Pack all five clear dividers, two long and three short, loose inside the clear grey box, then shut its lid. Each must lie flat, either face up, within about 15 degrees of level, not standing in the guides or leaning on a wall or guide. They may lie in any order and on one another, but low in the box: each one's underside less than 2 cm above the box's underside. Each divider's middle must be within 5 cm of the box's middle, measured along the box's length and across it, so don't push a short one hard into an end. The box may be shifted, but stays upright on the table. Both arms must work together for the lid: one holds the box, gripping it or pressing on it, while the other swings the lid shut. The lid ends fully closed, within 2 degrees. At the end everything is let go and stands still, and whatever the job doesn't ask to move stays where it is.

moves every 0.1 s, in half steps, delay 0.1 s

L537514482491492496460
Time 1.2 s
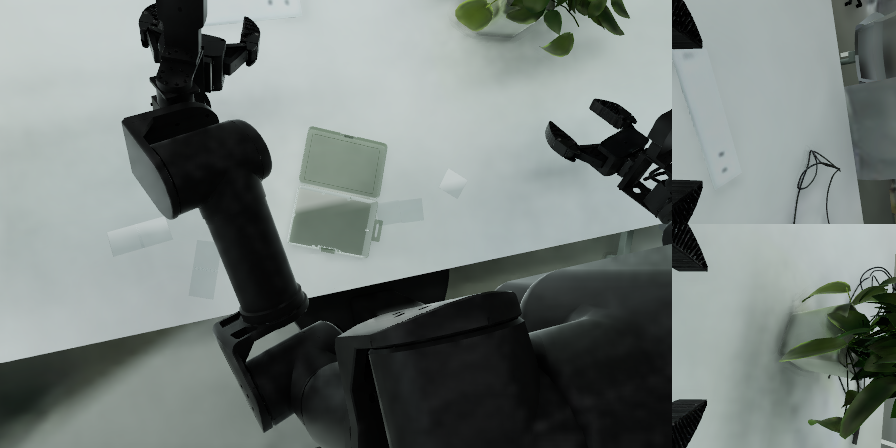C580 R654693313463558572589500546106e682601200 L484668334508560580599500490106e518626209

L574526464480482489460
L607530457477480484462
L607528457477480486477e552502490
L611530454477480486493e543500492
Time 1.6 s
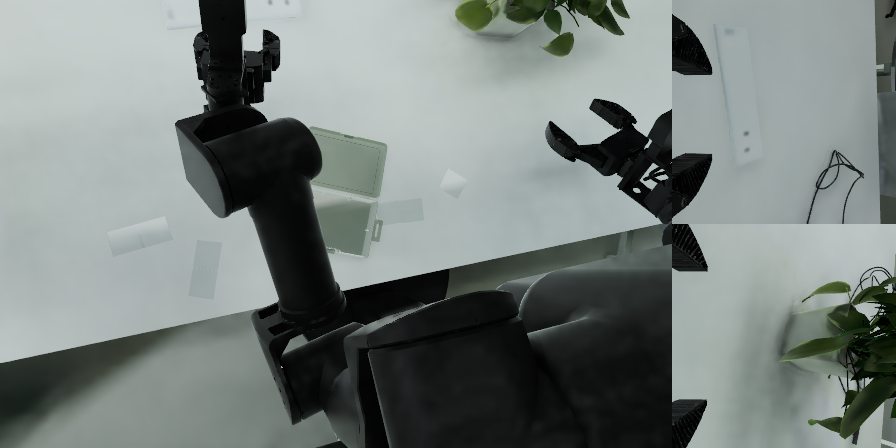C580 R654693313463558572589500546106e682601200 L498674326502571571600492505067e527627208

L608530452474480488500
L612532453475478486500
L605530455477478486500
L605536447473476485500
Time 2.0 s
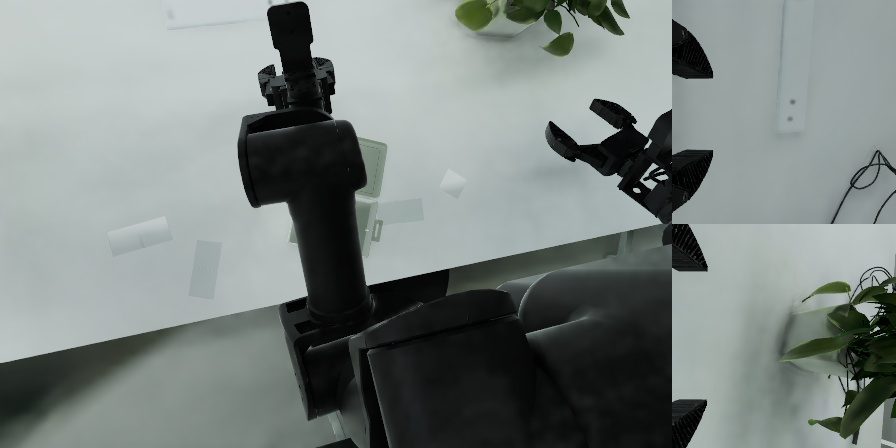C580 R654693313463558572589500546106e682601200 L519680317499582558596485522064e533627207

L614544436469476484500
L620546434467474482500
L627548431465474482500e505498489
L620548436467478484500
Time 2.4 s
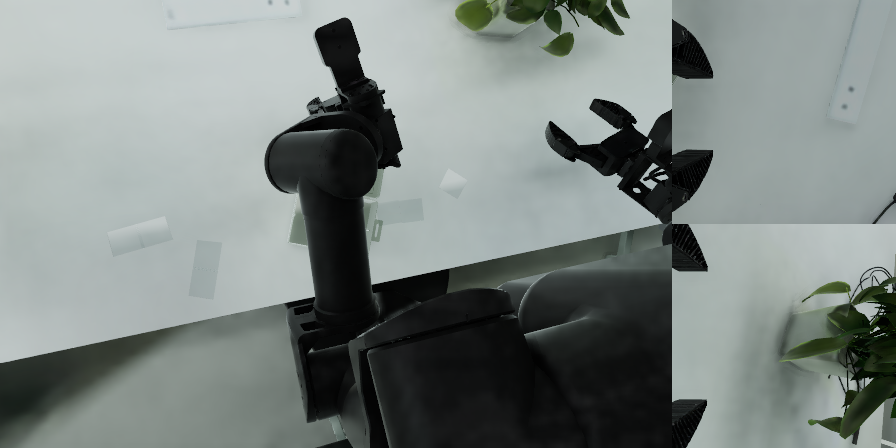C580 R654693313463558572589500546106e682601200 L540687307499591541589482543064e534626205

L612542444473480485500
L611538448475478486500e506500499
L612538444473480485500e503500505
L609536446473480485500
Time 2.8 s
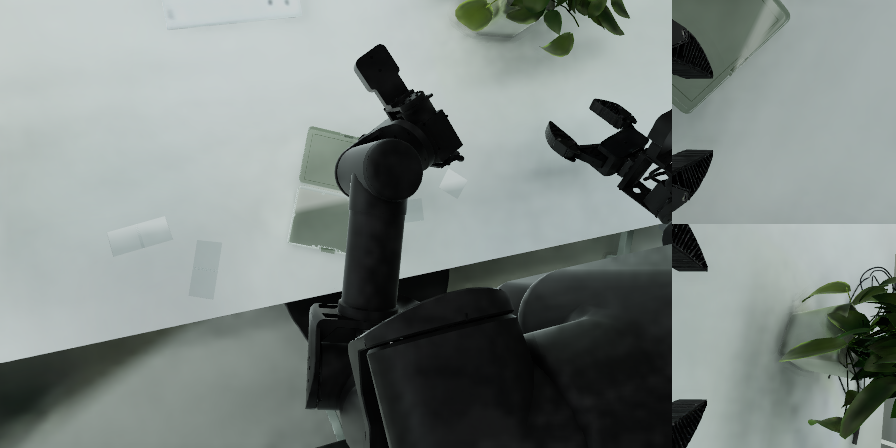C580 R654693313463558572589500546106e682601200 L562695296504598521577484561064e536626205

L606534451475480486500
L608534452475480486500e502504527
L606534451474480488500e498506534
L604534451474480490500
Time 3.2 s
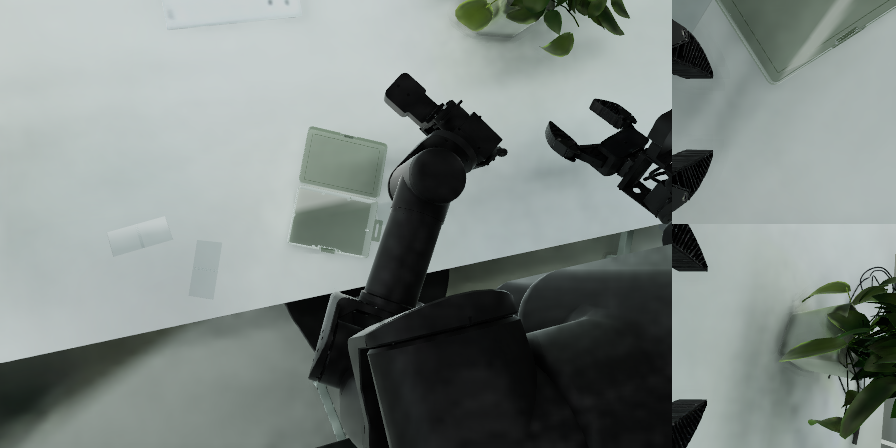C580 R654693313463558572589500546106e682601200 L585702285512599503564489576064e538626209

L605534449474480488500
L595528457480484489500
L579526463485488494500e495502554
L543514482492496498500e493502537
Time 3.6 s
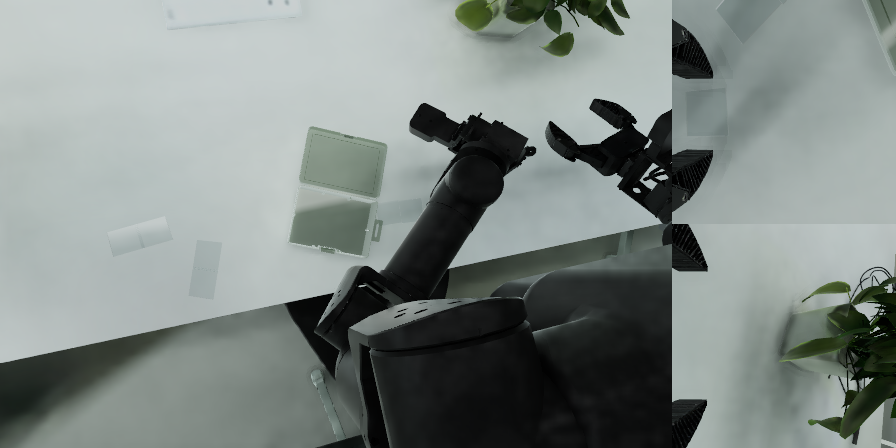C580 R654693313463558572589500546106e682601200 L605709275522597489550499586064e540627216

L507506497
L497502503
hold
hold
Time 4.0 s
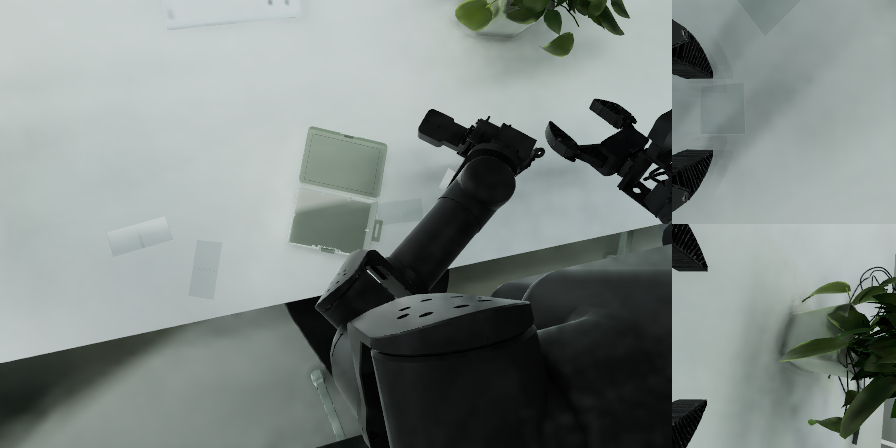C580 R654693313463558572589500546106e682601200 L608710274522597487550500587064e539627220

hold
L494502499500496500493
L488506497500494500493
L493504496500496498495
L499504498e475502521
L502504499e472502530
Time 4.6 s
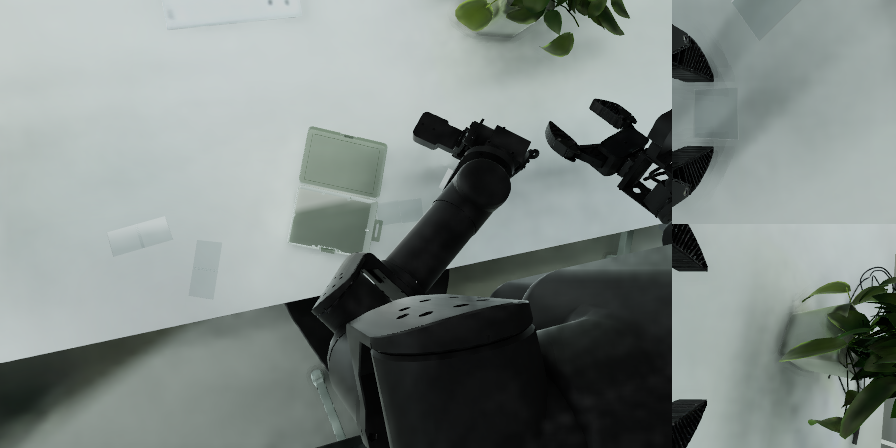C580 R654693313463558572589500546106e682601200 L607711273523596487548500588058e538627220

L497504505
L501504502
L498506500
L500506500e483498529
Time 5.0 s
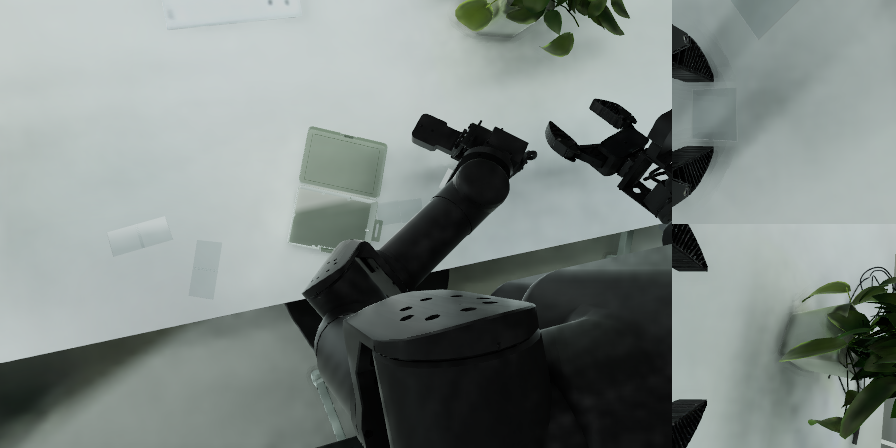C580 R654693313463558572589500546106e682601200 L607712273523597488548500588058e534627223

L502506500e480498534
L495506505
L500506502
L500508500
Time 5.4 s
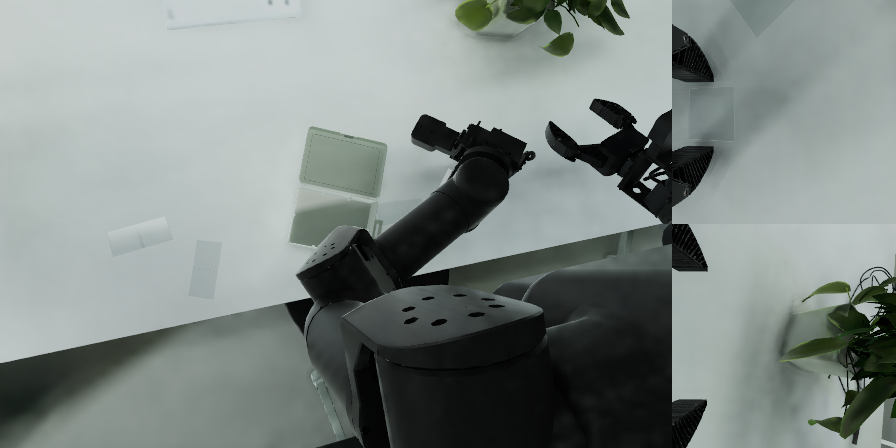C580 R654693313463558572589500546106e682601200 L607713273523597488548500588058e531627227

L500500500
L500500500
hold
hold
L500500500500500500479
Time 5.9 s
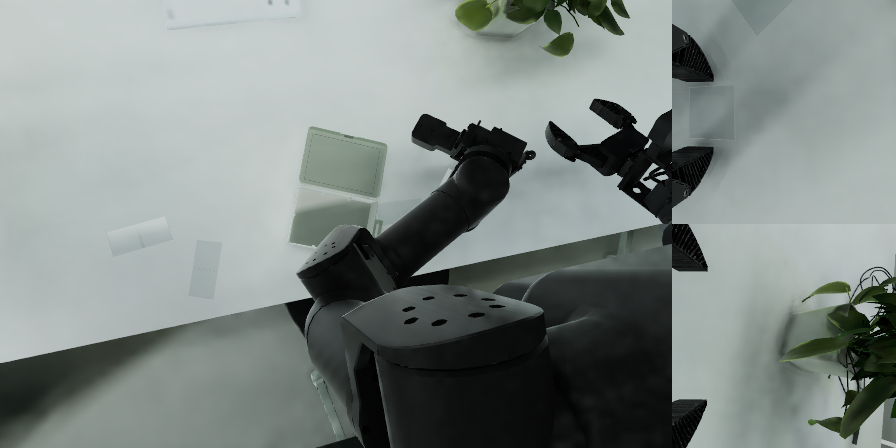C580 R654693313463558572589500546106e682601200 L608713274523596488548500588058e532627227

L500500500500500500479
L500502500500500500483
L498504501500500500492e491498510
L498502501500500500492e491498510
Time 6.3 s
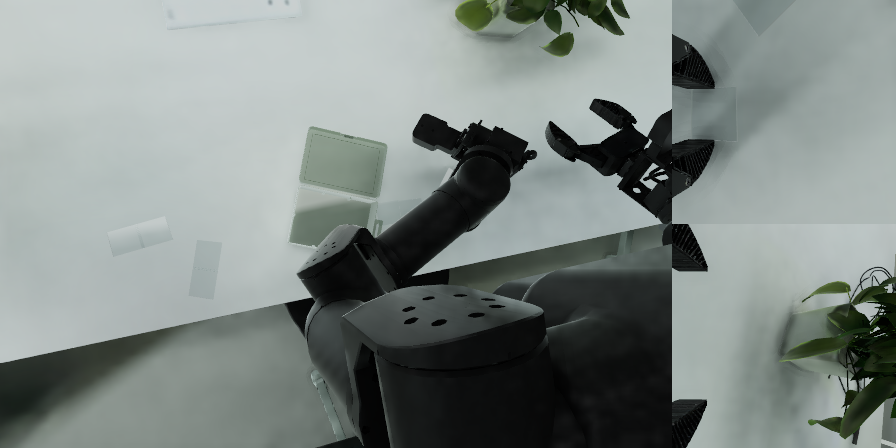C580 R654693313463558572589500546106e682601200 L608712273524596487548500588046e532627227

L496502499502500500492
L496502499
hold
hold
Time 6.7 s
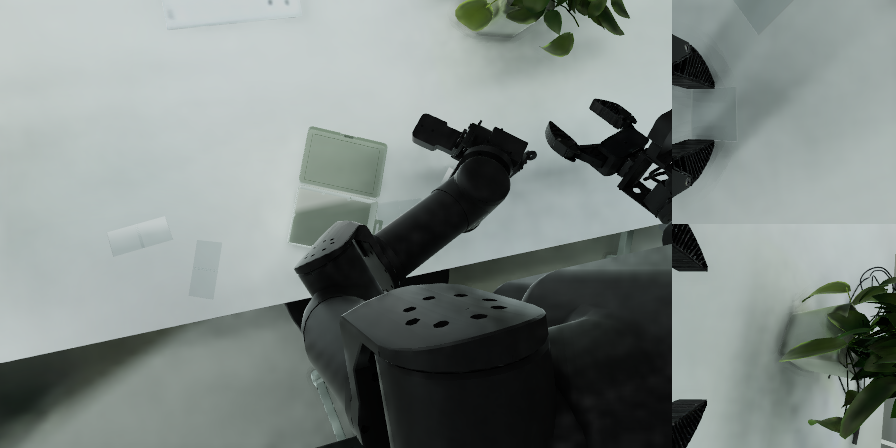C580 R654693313463558572589500546106e682601200 L608712274524596488548499588046e530627228

hold
L476474490500496502490
L453444483500494502490
L432440474500490498490
L416448466501486496490
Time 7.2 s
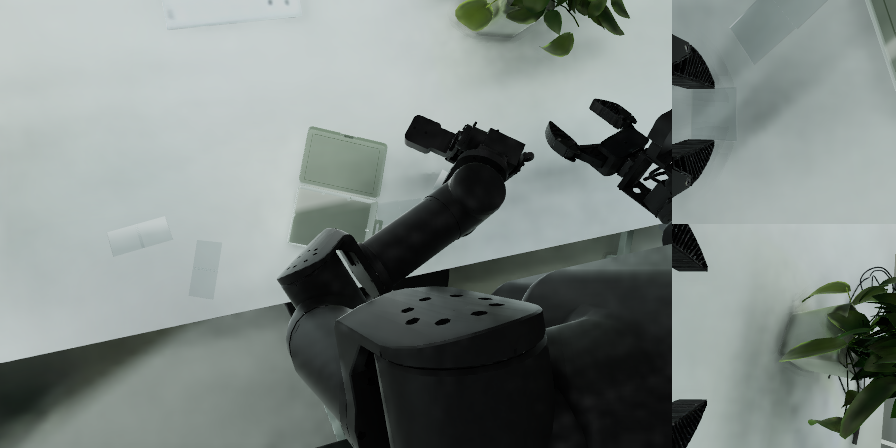C580 R654693313463558572589500546106e682601200 L600706271523597489545500589046e523627224

L401462458499484498490e399478447
L403464459499484498490e403470450
L401472460500484500490
L401478458500484498490
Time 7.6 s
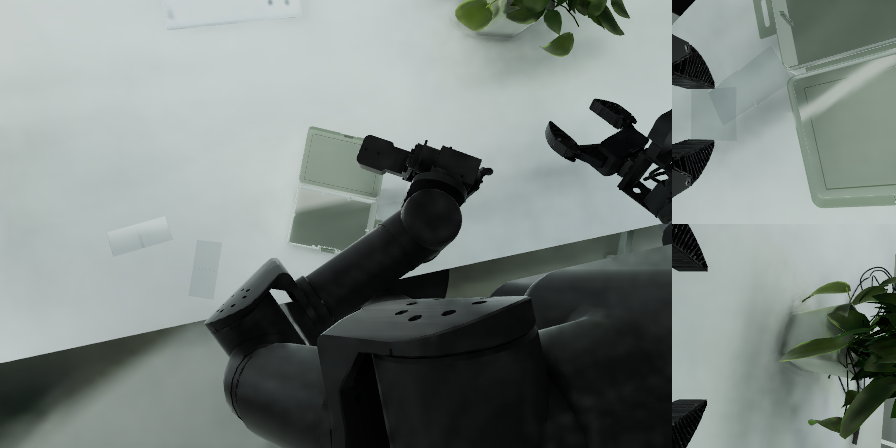C580 R654693313463558572589500546106e682601200 L579698264524597491535500594046e504622213

L397486457500482498490
L395492459498482500490
L405496459498484500490
L414498465500484500490
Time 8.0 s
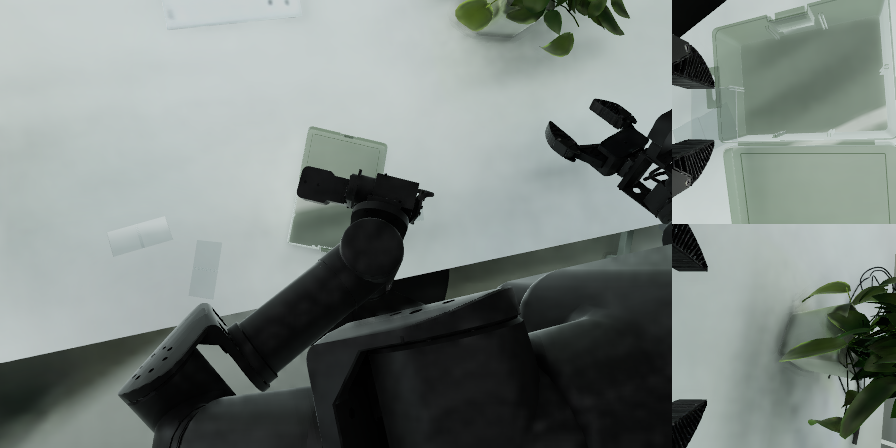C580 R654693313463558572589500546106e682601200 L558697256526596494523500597046e487611202

L452498476498490500490
L488498491
L506496499
L506498499
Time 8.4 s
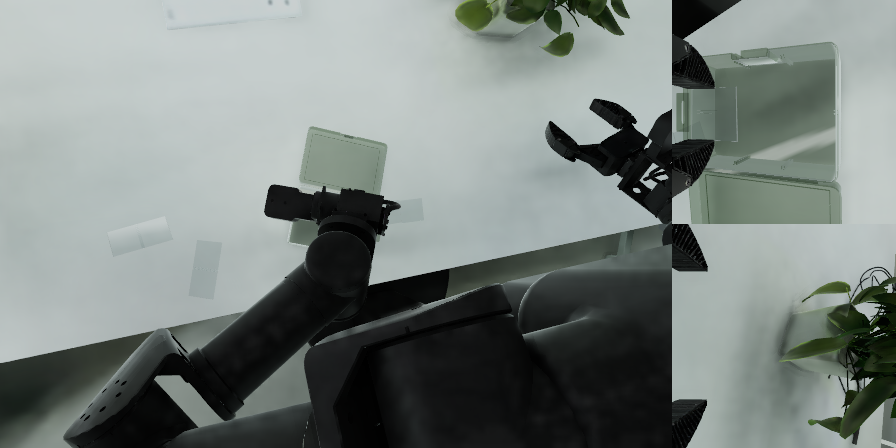C580 R654693313463558572589500546106e682601200 L549697252525597495517500599046e481603197

L506498501
L506498501
L504498501
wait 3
L500530498
L499560496
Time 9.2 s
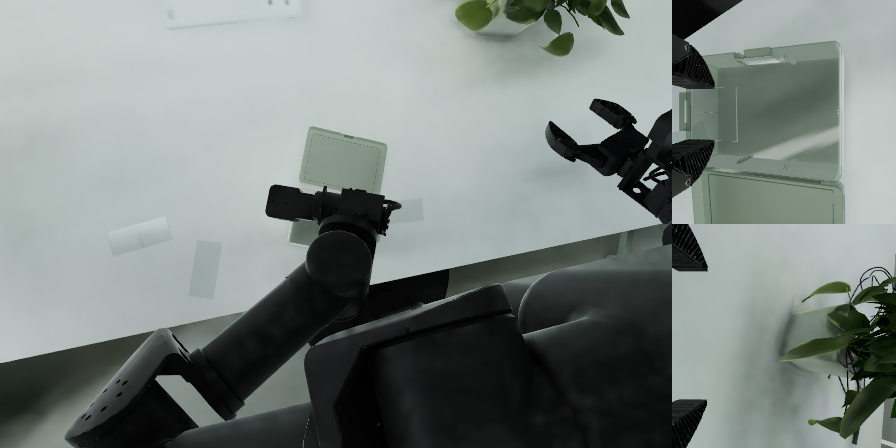C580 R654693313463558572589500546106e682601200 L550697252526596496517500599046e481604197

L496570493
L495564497
L496538499500500502514
L497516497500500502508
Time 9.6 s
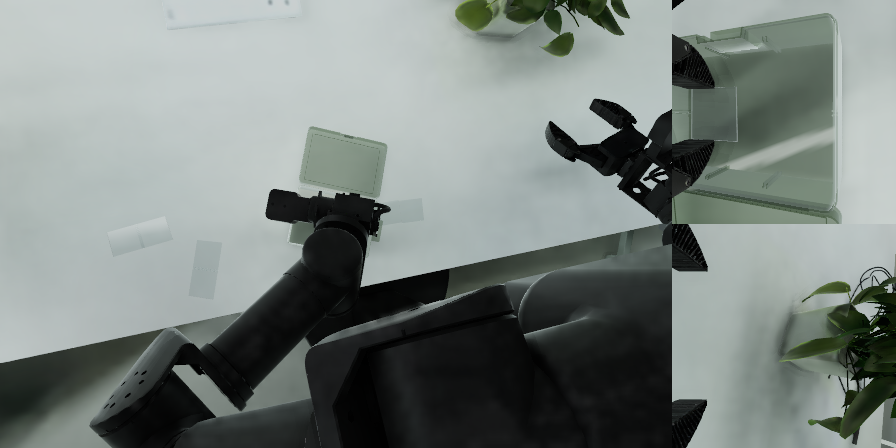C580 R654693313463558572589500546106e682601200 L550709252526596496517500599047e484607198

L498504500500500500505
L496504499
L496502499
L496502501
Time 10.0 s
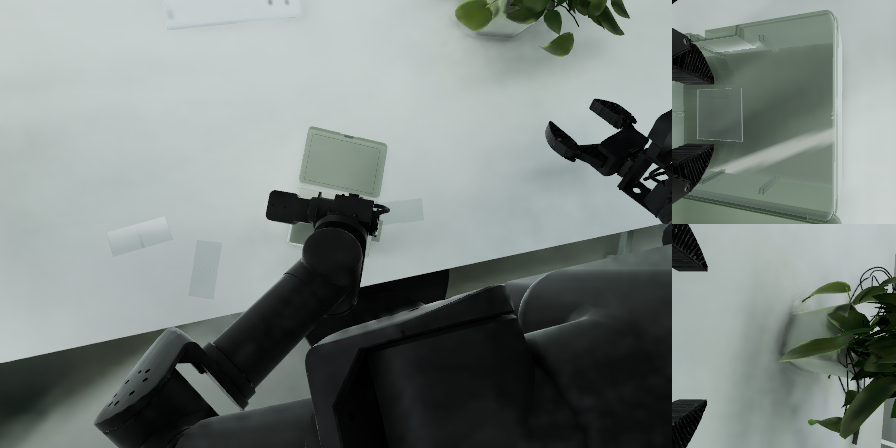C580 R654693313463558572589500546106e682601200 L550710252526596496517500599054e484607198

L496502501
L496502501
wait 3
L487460501
L477418503
L492426506506528499500
L511452505508554500500
L517476506508564500510
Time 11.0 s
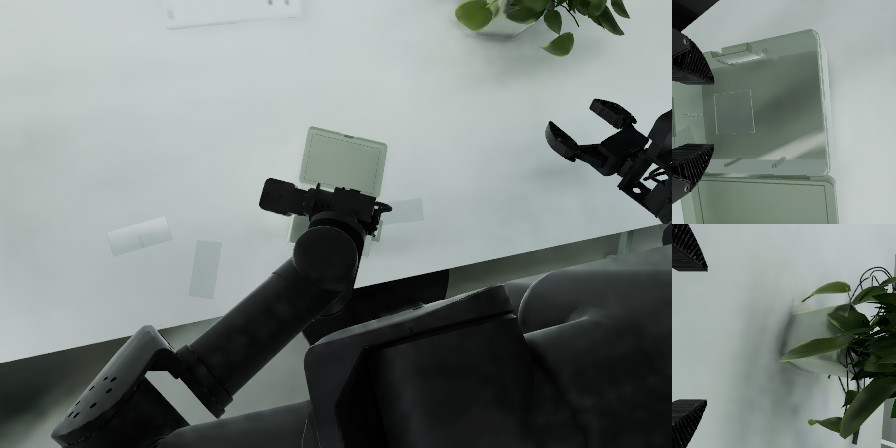C580 R654693313463558572589500546106e682601200 L547699252525597494530498595054e478602200

L520488509510564500510
L517498508510562500508e502512535
L519500507508564500500
L520500509508562500500
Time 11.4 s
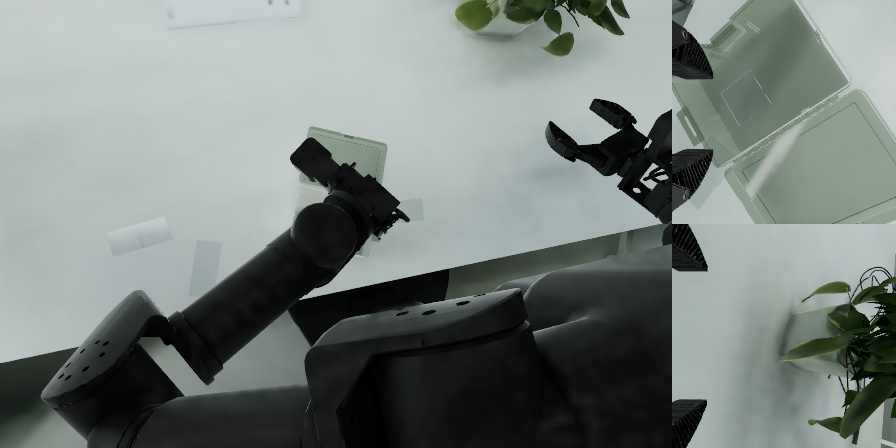C580 R654693313463558572589500546106e682601200 L551696253521597489571493570063e477603208

L522500511510562500500
L520500509510564500500
L520500509510564500500
L520500511510564502500
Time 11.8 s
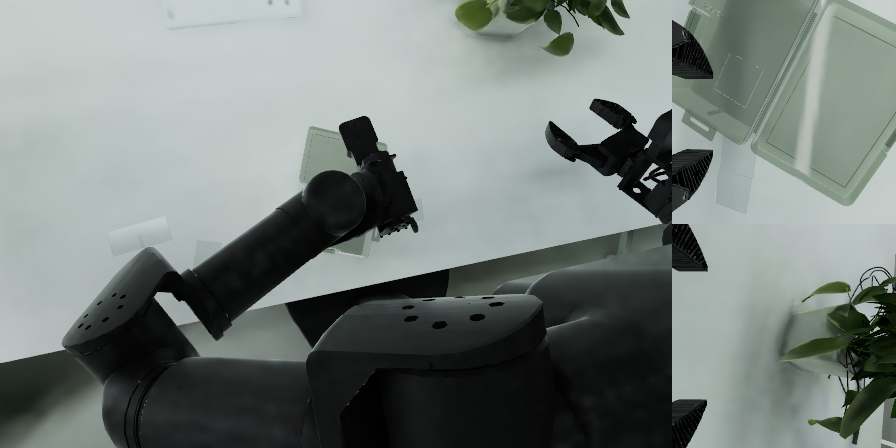C580 R654693313463558572589500546106e682601200 L555696254515598487595489529063e479606218

L522500509508564502500
L522500509508562500500
L520500511510562500500
L520500509510564500500
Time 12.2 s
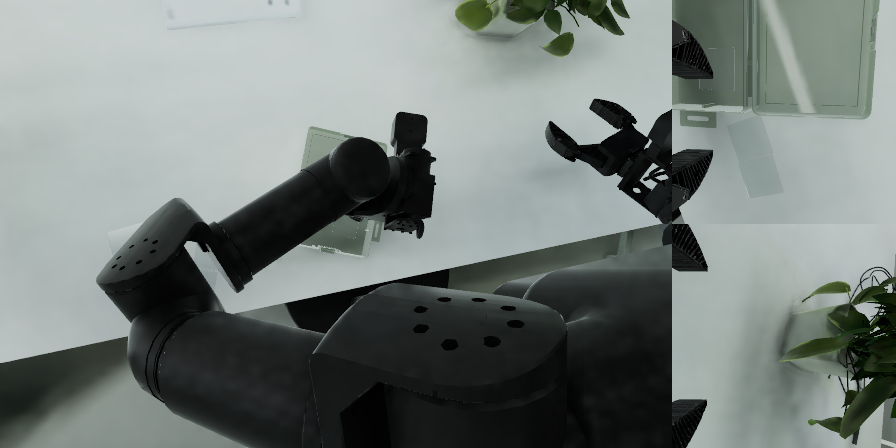C580 R654693313463558572589500546106e682601200 L559696255509599488598489482063e484610231

L522500509510564500500
L522504509508564500500
L523504507508564500500
L523508507510564500500
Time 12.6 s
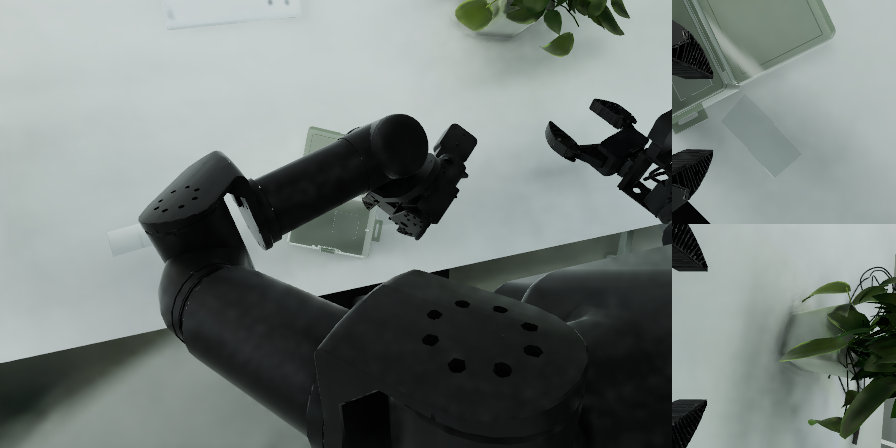C580 R654693313463558572589500546106e682601200 L563696257504600491578492438063e492612243

L523512506508564500500e541490571
L523524506508564500500e543486572
L518536512512566503500
L514556503508550502500
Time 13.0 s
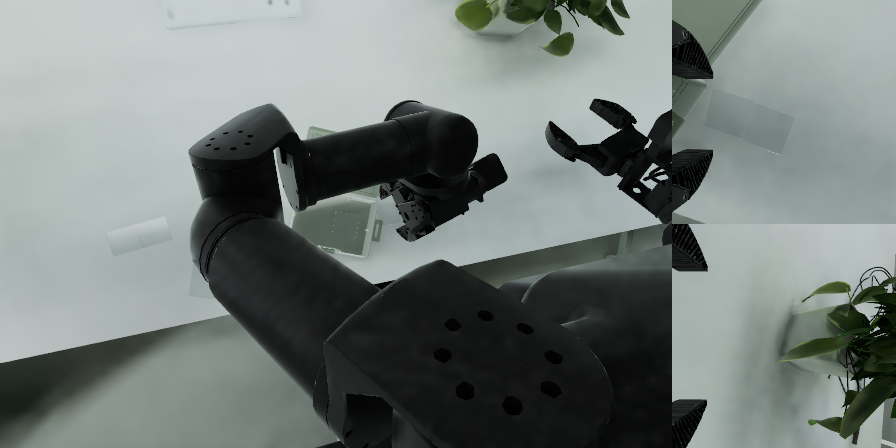C580 R654693313463558572589500546106e682601200 L567701259501600497541497409063e500611256

L513570499504534501500
L503544497501518502500e522488530
L501512496502506500500e508490518
L497502503
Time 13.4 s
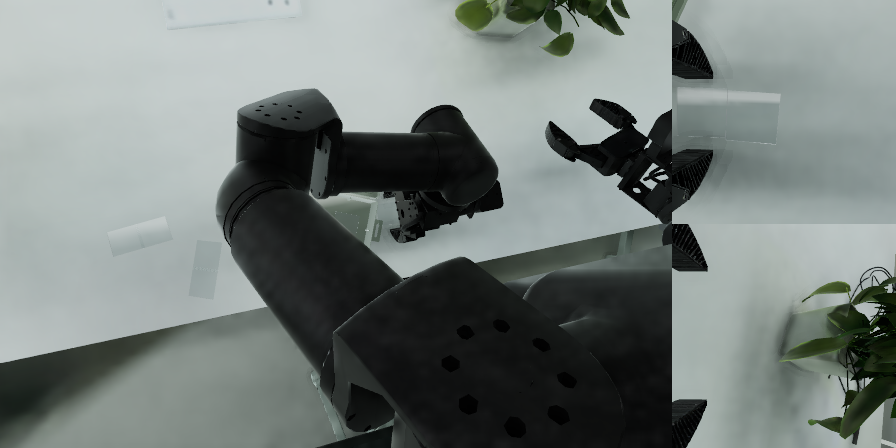C580 R654693313463558572589500546106e682601200 L569711259500600500522500402063e506610262

hold
hold
hold
L502504499500502500493
L500510500500504500493
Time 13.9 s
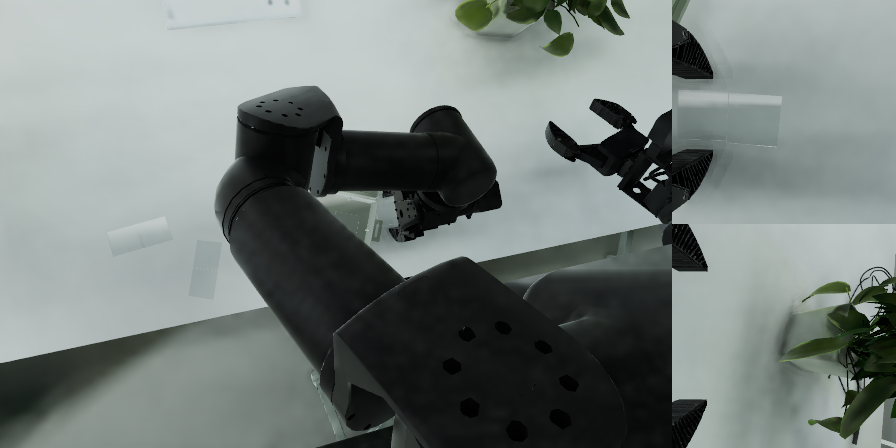C580 R654693313463558572589500546106e682601200 L569711259500600500521500402063e506609263

L499512498498506500495
L496512499e508488520
L498510500e508488518
L497508503
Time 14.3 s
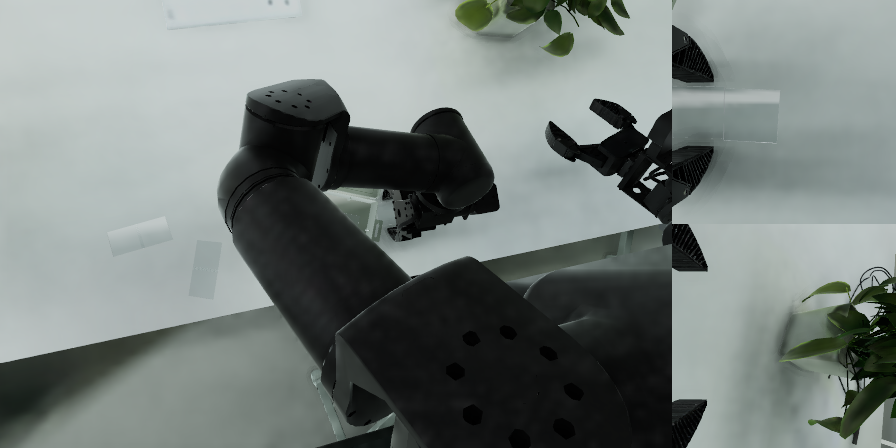C580 R654693313463558572589500546106e682601200 L569713258501600500518499402057e507608265

L498506500
L500506500
L500508500
L500500500
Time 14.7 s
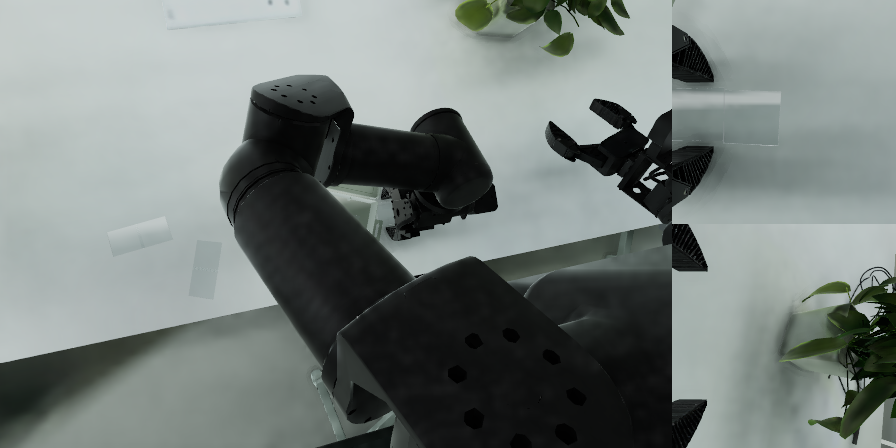C580 R654693313463558572589500546106e682601200 L569714259501600500518500402058e507607266

hold
hold
hold
L500500498500500500479
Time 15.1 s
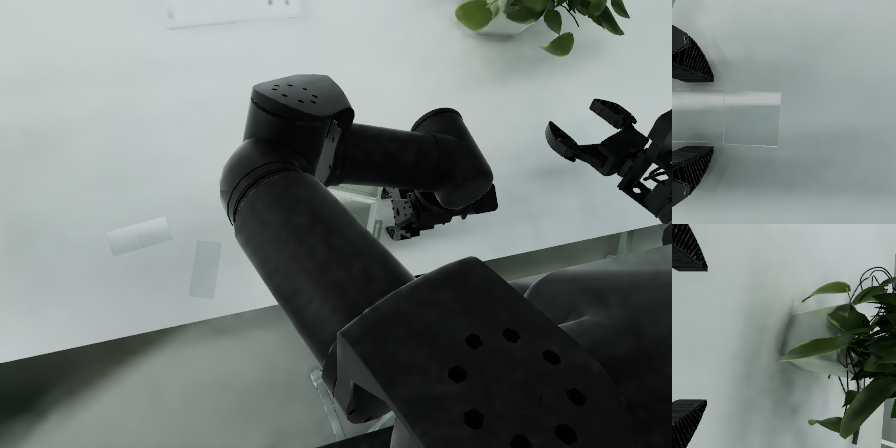C580 R654693313463558572589500546106e682601200 L569714259500600500518500402057e508607266

L500500498500500500479
L499502498500500500485
L497502497500500500491
L497502497500500500491
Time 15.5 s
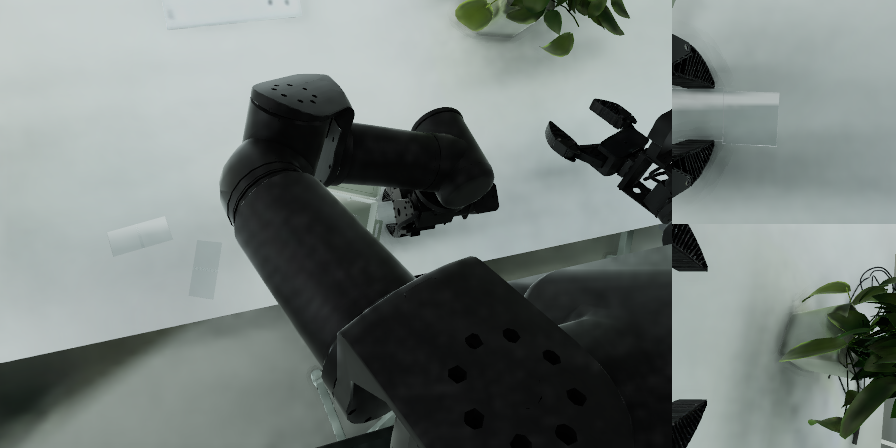C580 R654693313463558572589500546106e682601200 L569713259501600500518500402046e508607266

L497502497500500502491
hold
hold
hold
